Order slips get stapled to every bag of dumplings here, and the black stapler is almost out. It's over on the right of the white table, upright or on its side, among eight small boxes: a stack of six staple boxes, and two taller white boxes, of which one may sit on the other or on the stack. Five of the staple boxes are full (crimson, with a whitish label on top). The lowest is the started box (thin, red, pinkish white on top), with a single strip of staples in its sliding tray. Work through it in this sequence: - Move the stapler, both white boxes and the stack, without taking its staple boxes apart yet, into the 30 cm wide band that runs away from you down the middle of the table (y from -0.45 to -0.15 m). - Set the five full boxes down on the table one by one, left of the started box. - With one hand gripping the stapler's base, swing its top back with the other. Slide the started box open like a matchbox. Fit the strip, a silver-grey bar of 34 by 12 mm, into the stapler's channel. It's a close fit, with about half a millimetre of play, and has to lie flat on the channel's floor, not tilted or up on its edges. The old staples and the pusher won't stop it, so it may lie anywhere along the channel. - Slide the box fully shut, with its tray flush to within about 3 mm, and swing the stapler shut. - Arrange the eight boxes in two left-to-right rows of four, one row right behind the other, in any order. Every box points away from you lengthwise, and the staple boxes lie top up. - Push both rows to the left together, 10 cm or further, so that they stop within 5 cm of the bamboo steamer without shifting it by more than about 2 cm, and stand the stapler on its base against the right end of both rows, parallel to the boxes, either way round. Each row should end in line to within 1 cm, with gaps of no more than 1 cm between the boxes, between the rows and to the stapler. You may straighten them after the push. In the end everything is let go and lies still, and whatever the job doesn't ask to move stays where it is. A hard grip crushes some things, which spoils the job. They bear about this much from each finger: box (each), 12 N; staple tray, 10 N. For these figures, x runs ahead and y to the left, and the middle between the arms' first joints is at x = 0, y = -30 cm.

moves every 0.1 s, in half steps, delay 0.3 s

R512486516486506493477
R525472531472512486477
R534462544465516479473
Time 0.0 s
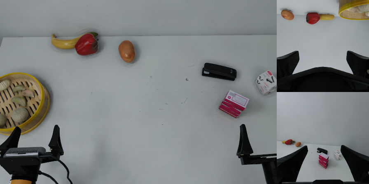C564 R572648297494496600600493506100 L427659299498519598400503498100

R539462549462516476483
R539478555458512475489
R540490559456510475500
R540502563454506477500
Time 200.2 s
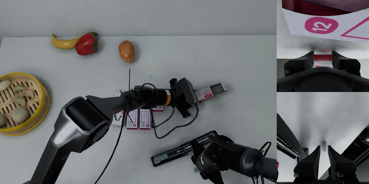C564 R542704280499600500545500411022 L545705340581554523473500596036

R498506500
R500502500500502500488
R500500498500502500488
R500500498500500500494
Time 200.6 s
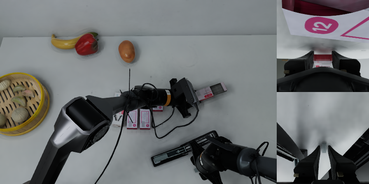C564 R542706280499600500546501411022 L545705340581554523473500596036

hold
hold
hold
hold
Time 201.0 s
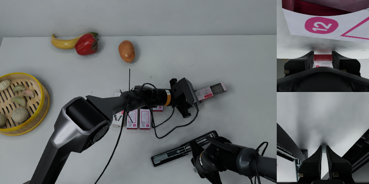C564 R542706280499600500545501411011 L545705340581554523473500596036

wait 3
R502472500
R502444500
R498424500498502498500
R490416502
R467432507492506500500
R447450512486510503500
R430470517483514506500
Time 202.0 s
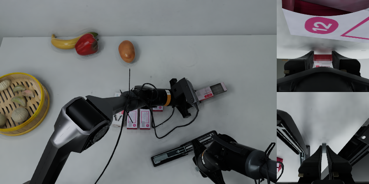C564 R542699280499600501545501411011 L545705340581554523473500596036

R428484516480514504500
R445492510484512503500
R454494506486510503500
R458496505488508503500
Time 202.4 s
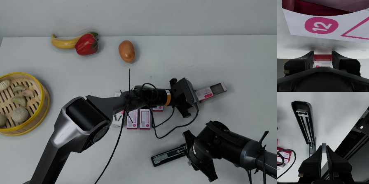C564 R534692283498600495542497409011 L545705340581554523473500596036

R461494507488508503500
R464494506490508502500
R472494502490506502500
R480498502492506502500
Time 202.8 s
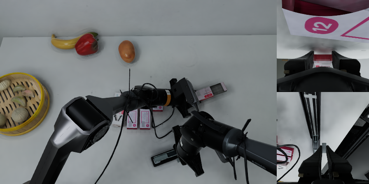C564 R526692285496599490538492408011 L545705340581554523473500596036

R484502503494504501500
R487504507
R486506509
R484506512
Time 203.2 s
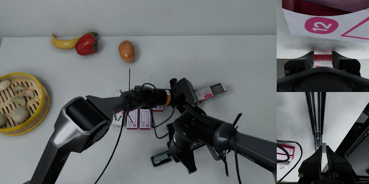C564 R522692286495599487536489407011 L545705340581554523473500596036

R486502509
R488498509
R487494507
R489494506
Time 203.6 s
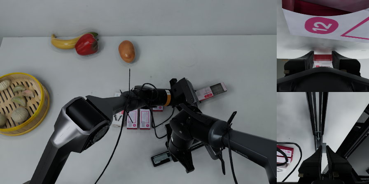C564 R522694287497599485536487407011 L545705340581554523473500596036

R489494506
R489494506
R491496506
R497498503
hold
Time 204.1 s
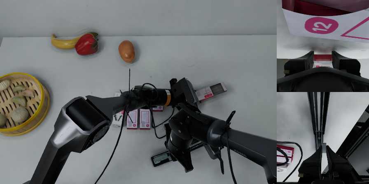C564 R521694287496599485536487407011 L545705340581554523473500596036

hold
hold
R497510503500504500500
R495518505500506500500
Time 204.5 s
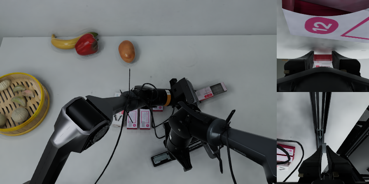C564 R520694288495599485535488407011 L545705340581554523473500596036

R495518505
R497516503
R500516500
R500514502
R502514502
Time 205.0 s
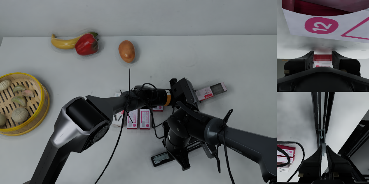C564 R519696288494599485534488407011 L545705340581554523473500596036

R503510503
R501506504
R501504504
R497502507
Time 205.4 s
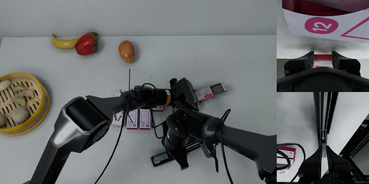C564 R519698289494599485533488406011 L545705340581554523473500596036

R497504507
R499504506
R499504504
hold
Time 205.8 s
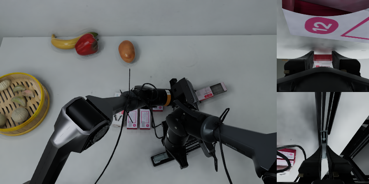C564 R519698290494599485532488406011 L545705340581554523473500596036

hold
hold
hold
R500500500
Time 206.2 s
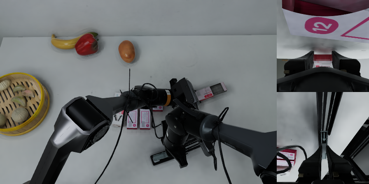C564 R518699291494599485532487406011 L545705340581554523473500596036

hold
R500500500500500500506
R500500500500500500506
R502486498502502502500
R503472495507504503500
R503460493511504504500
R506454490513506503500
R508470490508502500500
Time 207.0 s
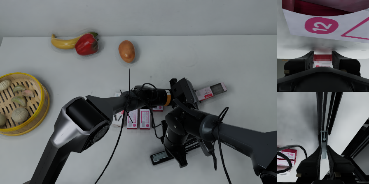C564 R518698291494599486532488406016 L545705340581554523473500596036

R510484490
R510496492
R510498490
R510498490
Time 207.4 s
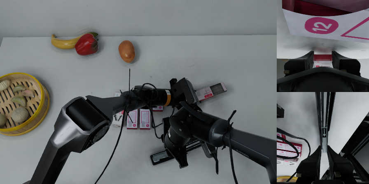C564 R517692291490599492529495404016 L545705340581554523473500596036

R512498491
R510498492
R507498494
R503498497
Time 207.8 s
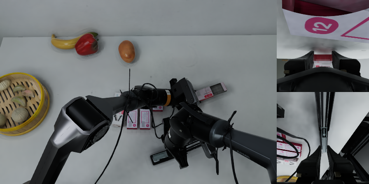C564 R517692291490599492529496405016 L545705340581554523473500596036

hold
hold
hold
hold
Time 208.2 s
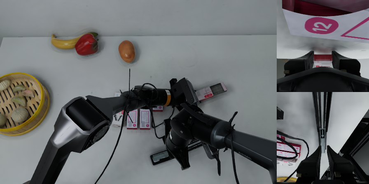C564 R519692290491599492530495405016 L545705340581554523473500596036

R525486491
R550472483
R568464475
R555474482
R558476485
R564474486
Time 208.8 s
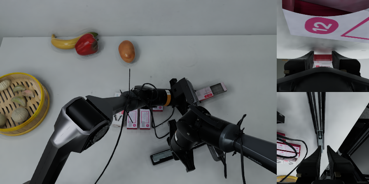C564 R523689288491599492530495405016 L545705340581554523473500596036

R576468483
R558478485
R561486499501498496500 L500500500502500500507
R570490513 L500500500502500500507
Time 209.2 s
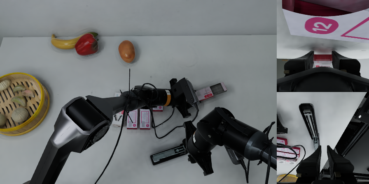C564 R533683285490599492529496404016 L545705340581554523473500596036

R583490523503500495500
R561494515
R560498522503498495500
R564502531505498495500
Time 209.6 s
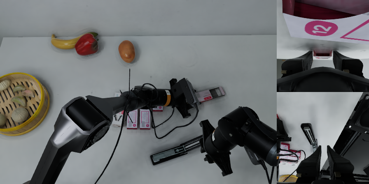C564 R544680286492599493528496404016 L545705340581554523473500596042

R576502539505498493500
R558502530503496495500
R557502535503496495500
R562504542505498495500
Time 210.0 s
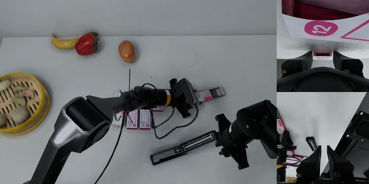C564 R554680290494600495528497404016 L545705340581553523473500596042

R573504552507498494500
R555502543505498497500
R543508558507498496506
R539514573508498498506
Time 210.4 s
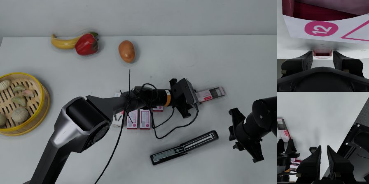C564 R565680294497600496528497404016 L545705340581553523473500596042

R543518585507498496500
R531522594508498498507 L500500500500502500495
R517526597508500498507 L500500500500502500495
R506528595506500499500 L500500500498500500495
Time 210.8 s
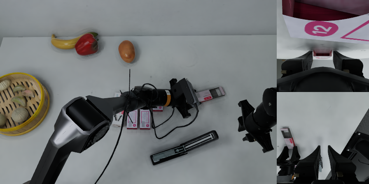C564 R572682301498600497528497404021 L545705340581553523473500596042

R503530596506500499508
R499532597506502499508
R496532595
R496532595506502501508
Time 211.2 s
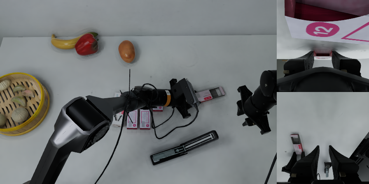C564 R575686315499600497528497404030 L545705340581554523473500596037

R494530593504500501508
R493530588
R494522565
R495518552504502501508
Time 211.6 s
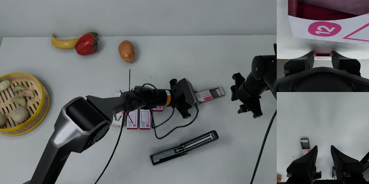C564 R575691328500600497527498404040 L545705339581554522473500596036

R496516548504502501508
R496516546
R494514540
R495512534
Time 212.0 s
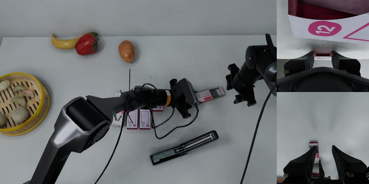C564 R574695338500600499527499404048 L545705339581554522473500596036

R496510528
R495508524
R497508523
R497508523
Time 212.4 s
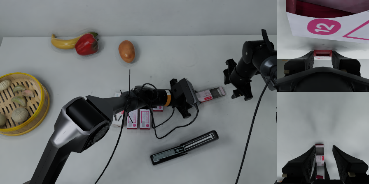C564 R574697344500600500527500404050 L545705339581554522473500596036

R496508521
R497506515
R496504509
R497504507
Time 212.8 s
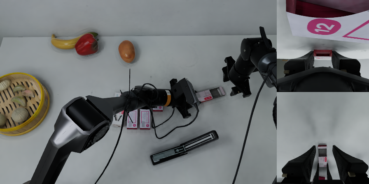C564 R574698347500600500527500404050 L545705339581554522473500596036

R497504507
R497502507
R497502507
R497502505
hold
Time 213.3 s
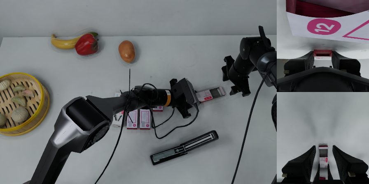C564 R573699348500600500527500404050 L545705339581554522473500596036

hold
hold
hold
R505514503500500500495
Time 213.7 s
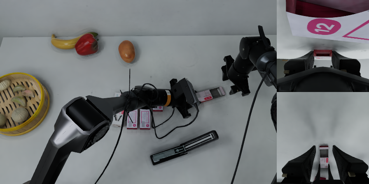C564 R573699348500600500527500404050 L545705339581554522473500596036

R513530503500500500495
R513542505500500500495
R510550506502500500495
R509536502502500500495
R508522498502498500495
R495508495501498504495
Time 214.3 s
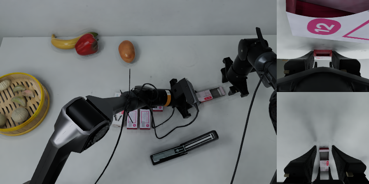C564 R574703349500600499527499404044 L545705339581554522473500596036

R482504492498498511495
R471502490497500513495
R466502487497500515495
R464502485497500515495
